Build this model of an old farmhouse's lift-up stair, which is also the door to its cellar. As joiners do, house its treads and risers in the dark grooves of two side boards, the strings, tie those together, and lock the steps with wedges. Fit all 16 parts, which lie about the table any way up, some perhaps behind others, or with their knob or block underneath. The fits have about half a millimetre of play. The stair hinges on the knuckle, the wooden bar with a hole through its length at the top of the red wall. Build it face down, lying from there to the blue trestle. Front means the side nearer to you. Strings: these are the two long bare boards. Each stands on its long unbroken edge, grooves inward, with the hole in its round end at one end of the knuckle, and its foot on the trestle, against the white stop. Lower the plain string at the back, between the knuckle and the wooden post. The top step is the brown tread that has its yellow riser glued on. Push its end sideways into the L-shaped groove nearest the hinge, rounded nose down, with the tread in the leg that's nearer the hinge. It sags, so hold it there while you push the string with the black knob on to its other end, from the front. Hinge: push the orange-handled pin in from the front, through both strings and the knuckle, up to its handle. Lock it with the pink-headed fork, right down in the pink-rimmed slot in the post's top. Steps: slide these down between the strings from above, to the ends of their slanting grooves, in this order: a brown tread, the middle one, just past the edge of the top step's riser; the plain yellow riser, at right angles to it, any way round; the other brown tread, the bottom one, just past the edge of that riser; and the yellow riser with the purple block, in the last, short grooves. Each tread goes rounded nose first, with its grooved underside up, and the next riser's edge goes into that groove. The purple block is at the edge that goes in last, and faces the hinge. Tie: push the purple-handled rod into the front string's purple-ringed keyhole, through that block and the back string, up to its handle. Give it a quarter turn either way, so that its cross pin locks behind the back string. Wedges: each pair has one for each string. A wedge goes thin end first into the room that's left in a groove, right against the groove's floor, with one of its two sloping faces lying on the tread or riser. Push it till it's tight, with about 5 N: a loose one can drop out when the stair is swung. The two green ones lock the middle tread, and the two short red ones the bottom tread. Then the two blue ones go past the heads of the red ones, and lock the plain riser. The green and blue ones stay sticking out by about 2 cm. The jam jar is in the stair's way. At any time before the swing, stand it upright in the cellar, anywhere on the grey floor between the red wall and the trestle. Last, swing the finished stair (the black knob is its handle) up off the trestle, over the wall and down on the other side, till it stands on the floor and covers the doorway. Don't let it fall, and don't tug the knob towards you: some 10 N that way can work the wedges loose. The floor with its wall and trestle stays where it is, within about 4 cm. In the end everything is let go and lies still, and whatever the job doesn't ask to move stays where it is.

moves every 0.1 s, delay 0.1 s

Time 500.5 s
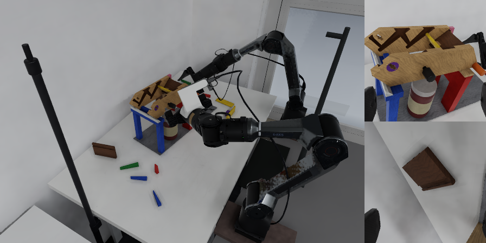C539 R501677529423564508545562436088 L501628418463528589587478543088

R497495500
R498495500
R498495500
R498495500
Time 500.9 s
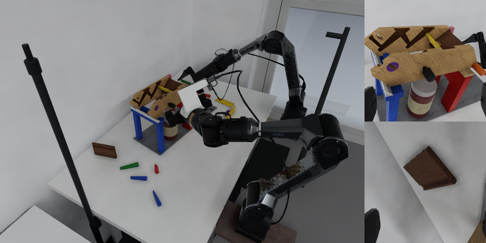C539 R501677529423563508545563436088 L501628418463528589587478543088

R498495500
R498495499
R498495500
R498495500
R498495499
R498495499
R498496499
R498496499
R498496499
R498496499
R498496499
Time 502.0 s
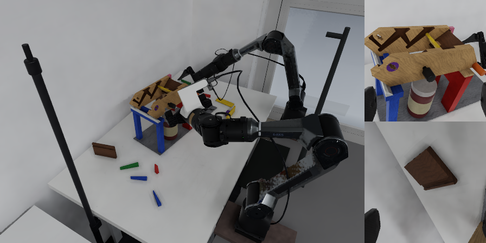C539 R501677529423563508545563436088 L501628418463528589587478543088

R498496499
R498496499
R498496499
R498496499
R498496499
R498496499
R498496499
R498496499
R498496499
R498496499
R498496499
R498497499
R498497499
R498496499
R498497499
R498497499
R498497499
R498497499
R498497499
R498497499
R498497499
R498497499
R499498499
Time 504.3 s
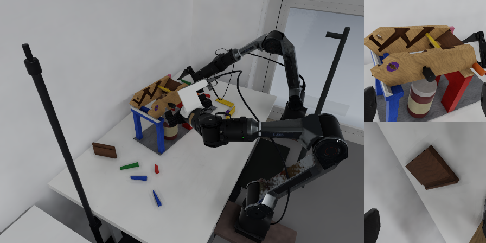C539 R501676529423563508544563436088 L501628418463528589587478543088

hold
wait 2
R498499499503496499500
R496499498507493499500
R493499498511489499500
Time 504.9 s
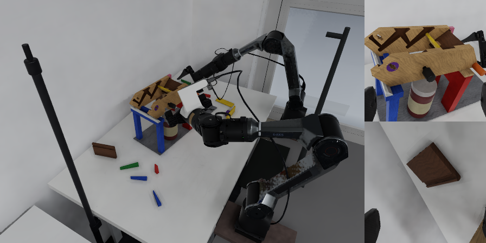C539 R500675529422562507546564439088 L501628418463528589587478543088

R493502497514486498500
R492504496516484497500
R492507496518483497500
R492509495518482496500
